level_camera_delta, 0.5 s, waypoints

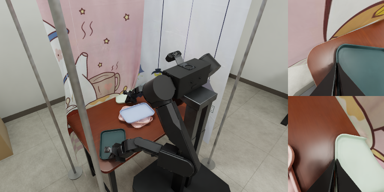R -151 872 1188, -70 71 10, -16 -30 94, 4. L -195 871 632, -70 70 10, -16 -29 94, 4. Camera 892, 0 56 83, 100 0 0

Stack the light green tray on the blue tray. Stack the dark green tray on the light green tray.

R498492496500500500496 L496495505500500500496
